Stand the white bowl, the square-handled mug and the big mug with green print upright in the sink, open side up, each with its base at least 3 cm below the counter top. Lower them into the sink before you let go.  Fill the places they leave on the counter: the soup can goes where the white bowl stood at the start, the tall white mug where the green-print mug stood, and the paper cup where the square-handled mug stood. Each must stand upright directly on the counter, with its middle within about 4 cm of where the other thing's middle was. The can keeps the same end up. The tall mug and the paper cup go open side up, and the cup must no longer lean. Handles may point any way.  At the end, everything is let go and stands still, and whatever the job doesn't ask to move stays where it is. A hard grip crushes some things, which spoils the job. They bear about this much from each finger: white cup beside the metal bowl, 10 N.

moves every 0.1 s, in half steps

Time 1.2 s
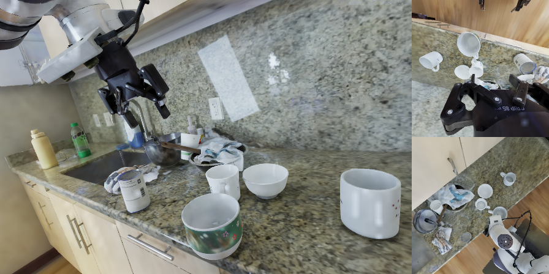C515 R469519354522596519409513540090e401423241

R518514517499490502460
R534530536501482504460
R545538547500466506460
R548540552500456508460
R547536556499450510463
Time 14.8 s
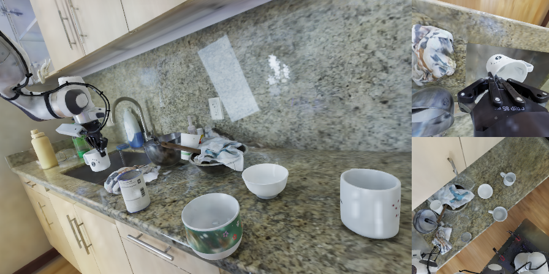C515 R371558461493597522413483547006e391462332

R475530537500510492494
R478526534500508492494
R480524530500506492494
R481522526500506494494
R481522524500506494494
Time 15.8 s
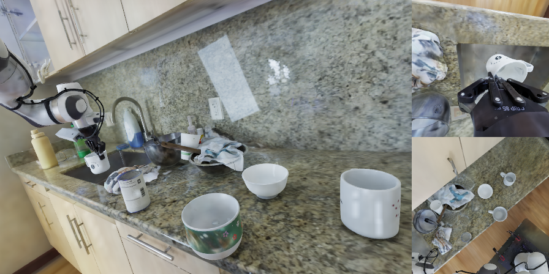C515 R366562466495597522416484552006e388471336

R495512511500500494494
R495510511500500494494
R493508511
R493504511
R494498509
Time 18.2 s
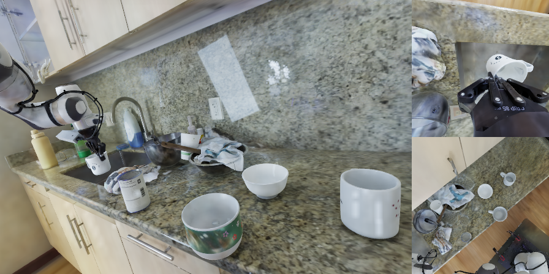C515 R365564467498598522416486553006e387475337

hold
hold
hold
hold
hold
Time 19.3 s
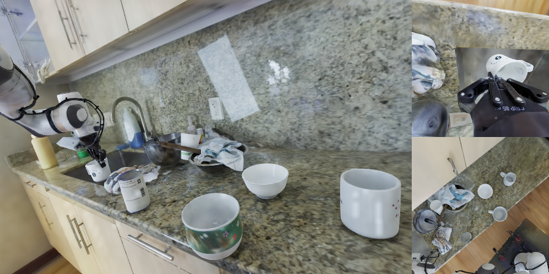C515 R365571464497598520416487553006e387476337

R499600510
R500602515
R499600518
R498594522
R497594526
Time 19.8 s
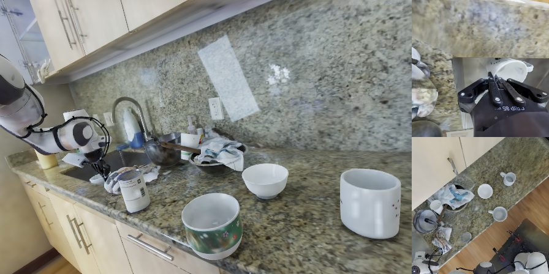C515 R365591462498598518416488553006e387485340

R497588528
R496580530
R496570530
R495552528
R495544528
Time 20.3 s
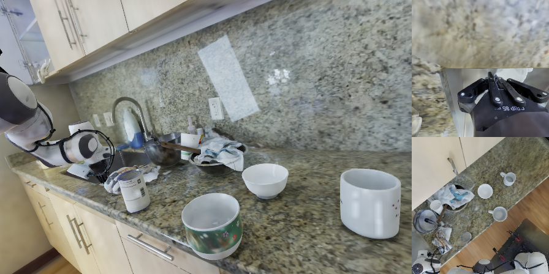C515 R365603462498598518416488552006e388495341

R495538526
R496536524
R496534522
R495534519
R495534519
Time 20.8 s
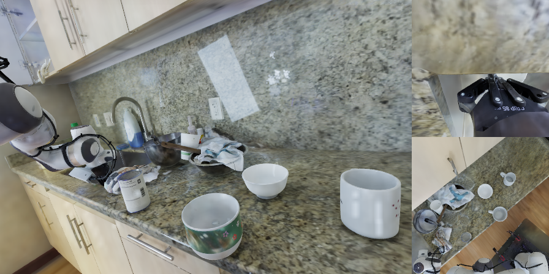C515 R365607463497598519415488552006e388500342

R495534517
R495530517
R496524515
R496520515
R496516514
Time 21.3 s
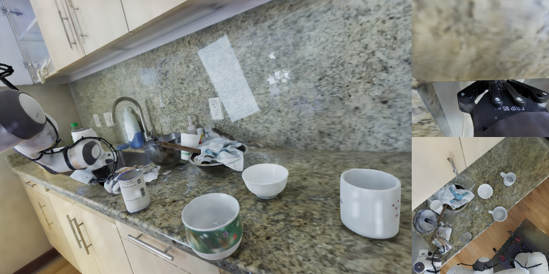C515 R365609464497598519415487552006e389503342

R496514514
R496514514
R496510514
R494502515
R494500509
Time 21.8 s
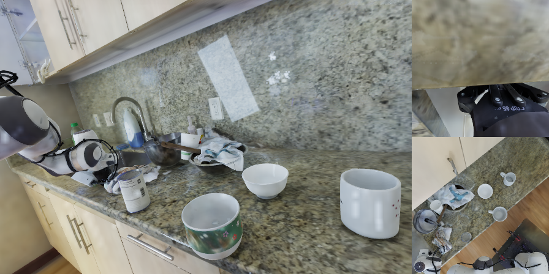C515 R365611465497598520416486553006e389506342

R495498505
R496498501
R496498501
hold
hold
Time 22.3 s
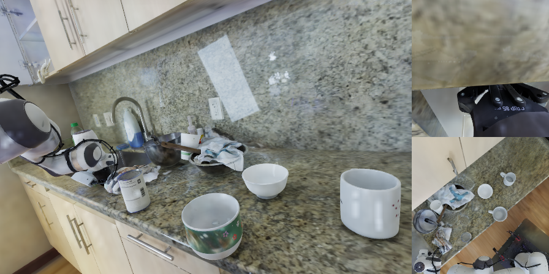C515 R365611466497598521416486553006e389508342

hold
hold
R501498498500500500524
R501498498500500500524
R501498498500500500522
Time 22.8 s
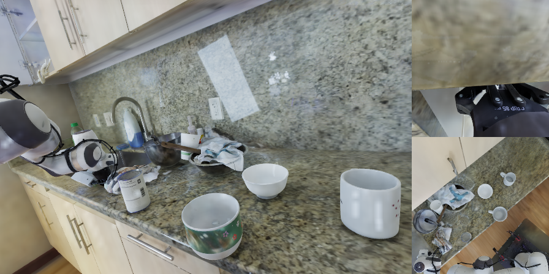C515 R364611466497598521416486553022e389508342

R501498498500500500513
hold
hold
hold
hold
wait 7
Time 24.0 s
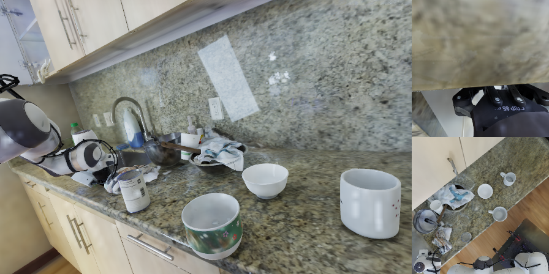C515 R365611465497598521416486553030e389508342

hold
hold
hold
hold
hold
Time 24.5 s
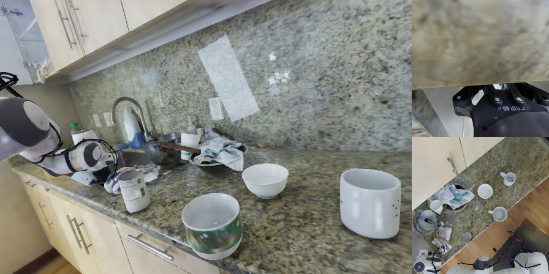C515 R365611465497598521416487553030e389506342

hold
R504466499
R509432498
R515390492
R521360485
R529344477498494501540
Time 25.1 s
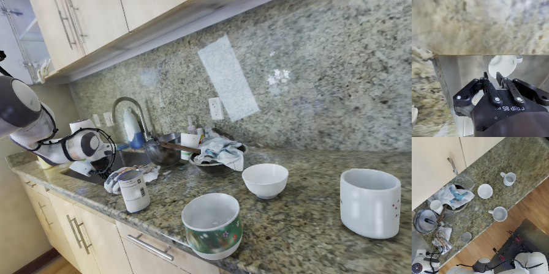C515 R367596467497597523417485553031e389494341

R535342470498490501540
R547350463499484502540
R557358459502478501540
R576372458503474503539
R588380460505472504529
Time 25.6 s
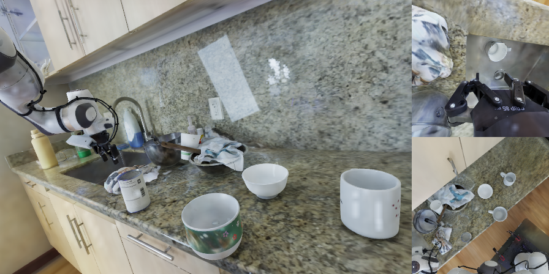C515 R377568465495596526412484544075e393468336

R600392461507470506520
R607400463509470506511
R609404463510470509500
R609404465510470509500
R606402467512470509500
